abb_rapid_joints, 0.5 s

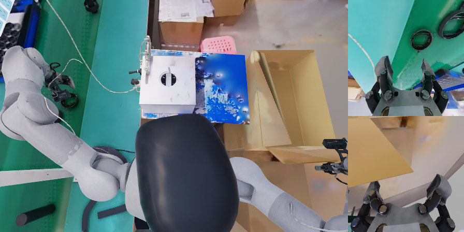R joints 124 -63 -161 -103 3 -30 53, 32 -714 190, -7 -34 -94, -3 -94 35, 125. L joints 138 50 -80 -57 108 8 68, 426 583 174, 1 0 -100, -43 90 0, 79. Camera 48 3 960, 28 0 -96, 1 -100 0
T_ROB_R: MoveAbsJ [124.1,-63.1,-160.6,-102.7,2.9,-30.0,53.1], vmax, fine, tool0;
T_ROB_R: g_MoveTo 125.2;
T_ROB_L: MoveAbsJ [138.2,50.1,-79.7,-56.6,108.2,8.4,68.3], vmax, fine, tool0;
T_ROB_L: g_MoveTo 78.9;

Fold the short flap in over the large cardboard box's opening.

T_ROB_R: MoveAbsJ [124.3,-61.7,-158.8,-102.2,3.8,-29.2,55.2], vmax, fine, tool0;
T_ROB_R: g_MoveTo 125.9;
T_ROB_L: g_MoveTo 80.4;
